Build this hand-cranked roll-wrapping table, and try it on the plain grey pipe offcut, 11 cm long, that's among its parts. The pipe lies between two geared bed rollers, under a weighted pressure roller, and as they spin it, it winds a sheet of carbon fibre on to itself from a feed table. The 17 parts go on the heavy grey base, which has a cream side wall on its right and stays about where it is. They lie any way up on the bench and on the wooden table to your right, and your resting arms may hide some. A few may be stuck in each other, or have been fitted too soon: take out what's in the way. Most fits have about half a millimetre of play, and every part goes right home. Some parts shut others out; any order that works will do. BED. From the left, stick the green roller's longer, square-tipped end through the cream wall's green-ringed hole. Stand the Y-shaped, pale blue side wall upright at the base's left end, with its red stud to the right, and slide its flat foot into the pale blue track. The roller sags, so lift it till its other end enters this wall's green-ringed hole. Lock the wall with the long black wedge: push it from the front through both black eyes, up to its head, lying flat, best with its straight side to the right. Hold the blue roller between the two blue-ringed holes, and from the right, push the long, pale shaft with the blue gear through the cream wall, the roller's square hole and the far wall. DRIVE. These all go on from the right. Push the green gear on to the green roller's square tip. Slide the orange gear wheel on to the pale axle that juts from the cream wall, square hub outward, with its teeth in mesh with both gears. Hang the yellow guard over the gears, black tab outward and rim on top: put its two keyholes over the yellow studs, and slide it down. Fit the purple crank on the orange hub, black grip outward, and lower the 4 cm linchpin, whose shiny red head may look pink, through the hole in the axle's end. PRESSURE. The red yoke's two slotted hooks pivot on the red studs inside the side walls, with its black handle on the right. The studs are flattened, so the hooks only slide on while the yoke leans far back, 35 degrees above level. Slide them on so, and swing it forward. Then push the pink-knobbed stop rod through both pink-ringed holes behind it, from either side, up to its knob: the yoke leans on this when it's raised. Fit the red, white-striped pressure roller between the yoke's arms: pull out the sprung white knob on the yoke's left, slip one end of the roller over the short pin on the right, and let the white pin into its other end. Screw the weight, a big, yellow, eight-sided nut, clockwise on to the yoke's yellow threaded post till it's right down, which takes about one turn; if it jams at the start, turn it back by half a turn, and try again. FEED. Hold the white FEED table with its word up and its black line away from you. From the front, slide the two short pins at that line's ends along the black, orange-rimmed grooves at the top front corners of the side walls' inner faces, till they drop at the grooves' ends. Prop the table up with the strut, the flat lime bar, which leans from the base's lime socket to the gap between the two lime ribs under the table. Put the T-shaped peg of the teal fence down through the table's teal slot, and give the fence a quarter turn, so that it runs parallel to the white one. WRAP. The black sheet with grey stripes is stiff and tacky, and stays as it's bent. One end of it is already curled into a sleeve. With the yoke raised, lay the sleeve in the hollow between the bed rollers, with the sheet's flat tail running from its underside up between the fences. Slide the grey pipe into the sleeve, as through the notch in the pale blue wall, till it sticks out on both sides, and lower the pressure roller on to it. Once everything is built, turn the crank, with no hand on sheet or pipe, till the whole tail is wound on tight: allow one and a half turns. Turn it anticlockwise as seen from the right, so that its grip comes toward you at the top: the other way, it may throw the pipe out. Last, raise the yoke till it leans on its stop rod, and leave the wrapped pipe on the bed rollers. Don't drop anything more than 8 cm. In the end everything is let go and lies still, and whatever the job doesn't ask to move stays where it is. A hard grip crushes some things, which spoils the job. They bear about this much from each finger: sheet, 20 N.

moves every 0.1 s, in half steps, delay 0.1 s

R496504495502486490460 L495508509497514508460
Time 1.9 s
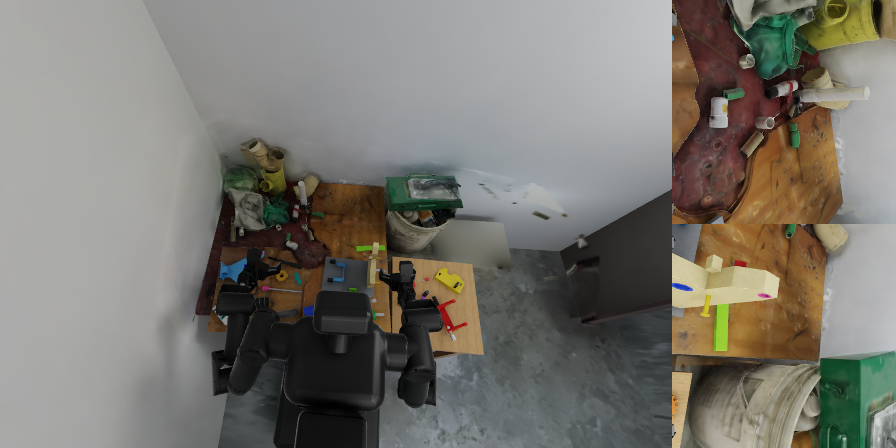C562 R568798360492557582600501509106e578793243 L436803371531559575593498463106e417788254

R490510489503472483460 L490518516496528515460
R492520482501468478466 L482522519494530520460
R492520482502470477486 L483526515493530523474
R490518483502468477500 L482520513493530523487
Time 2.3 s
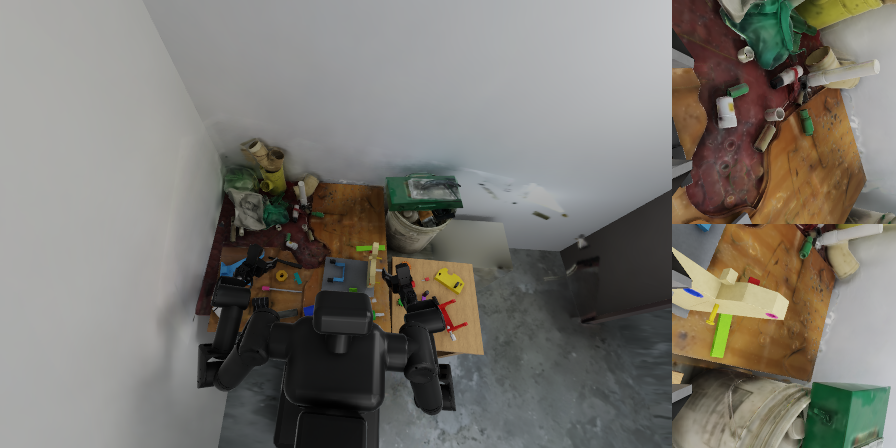C562 R566799358483555582595486529064e592786238 L434806374538565566583509444057e405782258

R489522481501468478500e593436487 L479522507491528524495
R490520483501468478500e589434496 L476520505490526527500
R492520482501468478500 L475520503488526527500
R491518485503468479500 L470516503488526527500
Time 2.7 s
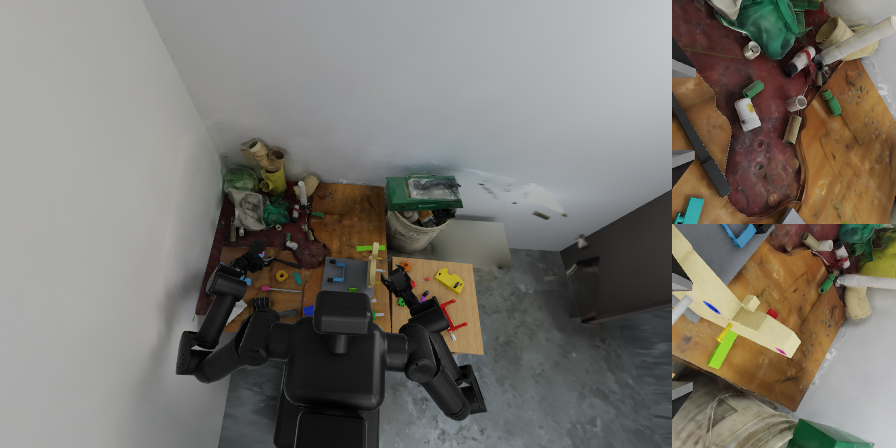C562 R563802355473557578582471550064e609774236 L429810375537576554567518428052e392771266

R491518485501468479500 L468516502488524527500
R492520482501468478500 L464518499487520528500
R492516484502468477500 L461518496488520530500
R492518484503468479500 L458520495486520531500
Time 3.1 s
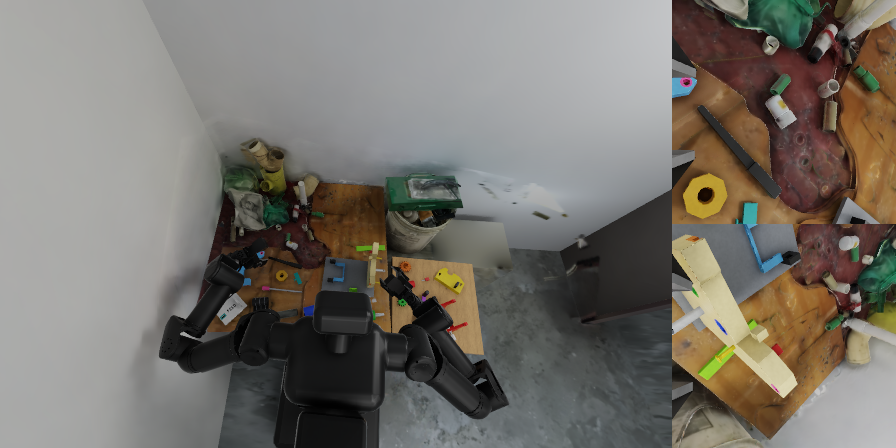C562 R560805352464560572563459566064e620762239 L422812376528586542550524417052e383759274

R493516485505470478500 L455526494484518532500
R492518484505470478500 L451532494486516531500
R490516483507468477500 L448536493486516531500
R492518484509470476500 L447540491482514533500
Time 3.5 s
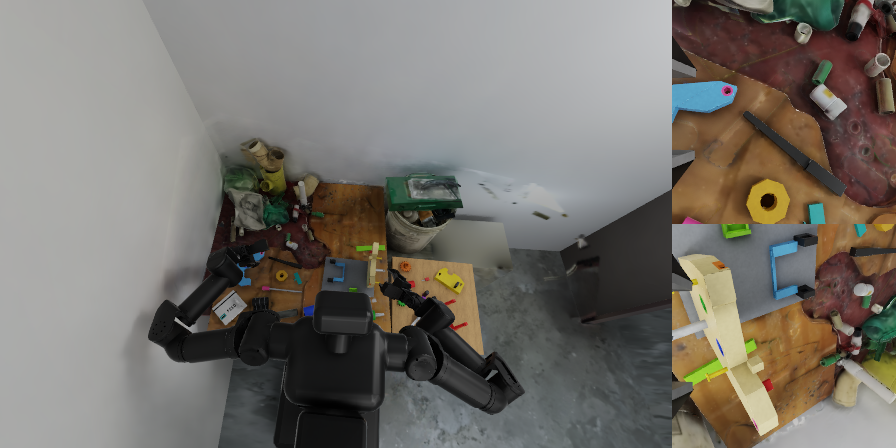C562 R558807349458562566539446575064e628752244 L412818375512595530534525409052e378747283

R491516485510470478500 L446540492482514533500
R490516483510470480500 L441538492485512534500
R492518484510472480500 L439538491485510534500
R492518484512472479500 L443538491484510532500
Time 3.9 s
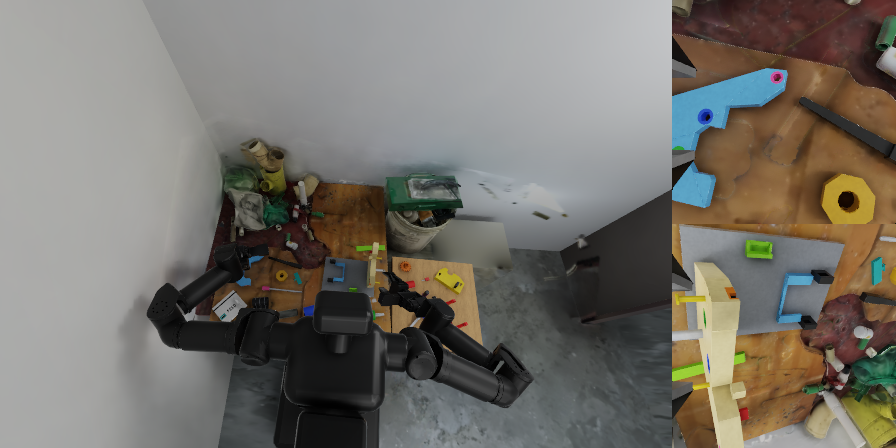C562 R556810346454563562513436575064e632744249 L400826373489598518519520404052e378742291

R491516485514472478500 L446540492483508530500
R491516485514472478500 L443540491483506530500
R490516483513472481500 L440538490483506530500
R494512487506484489500 L465524492491502518500
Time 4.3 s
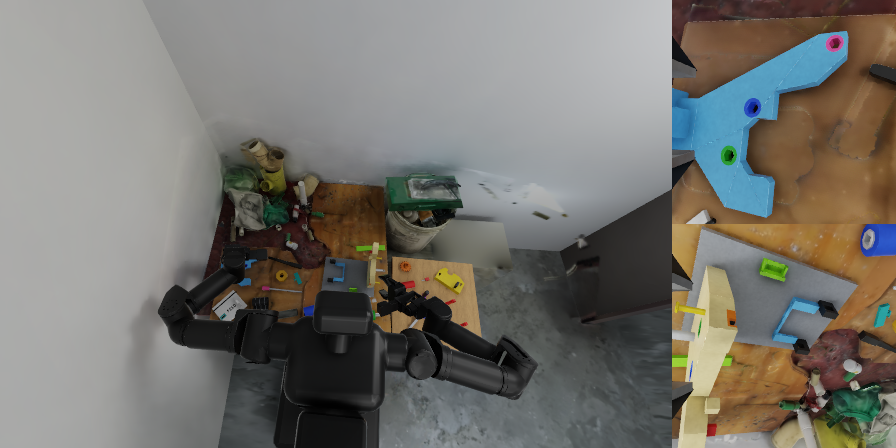C562 R554812343451564560487427567064e635739255 L387834371468594507510511401052e381750294

R497510493507488490500 L471522494492502515500
R495508494510484489500 L463522495490504520500
R495510489508484488500 L465524492489502518500
R497508493505488491500 L478516495494502511500
